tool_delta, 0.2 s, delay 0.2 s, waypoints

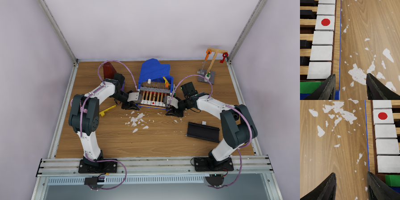R 96 884 430, -70 71 4, 11 6 99, 36. L -75 881 462, 71 70 -13, -14 -4 -99, 36. Camera 968, -1 87 50, 100 1 0

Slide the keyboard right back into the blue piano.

R503513495497500498501 L499495498503499502499
